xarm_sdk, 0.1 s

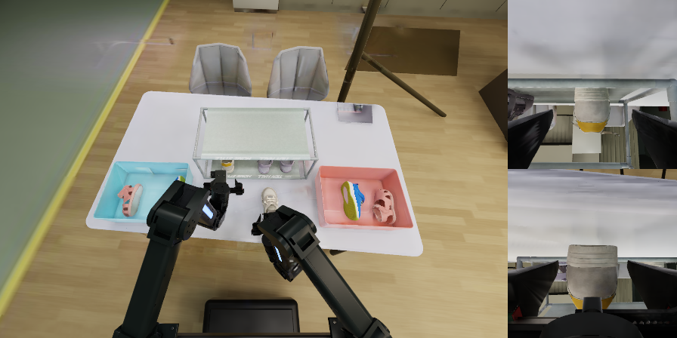R 351 -79 23, 86 2 -50, -3 100 0, 82. L 505 115 49, 84 -3 -55, 3 100 -1, 83. Camera 151 -1 859, 45 -1 -89, -2 -100 0
right.set_servo_cartesian([351.4, -78.5, 23.2, -179.9, 59.9, -178.4])
right.set_gripper_position(837)
left.set_servo_cartesian([504.5, 114.8, 49.1, -179.4, 56.8, 178.6])
left.set_gripper_position(840)

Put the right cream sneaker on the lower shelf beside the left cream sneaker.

right.set_servo_cartesian([351.3, -78.9, 22.9, -179.9, 59.8, -178.4])
right.set_gripper_position(807)
left.set_servo_cartesian([504.4, 114.8, 49.0, -179.4, 56.8, 178.6])
left.set_gripper_position(848)
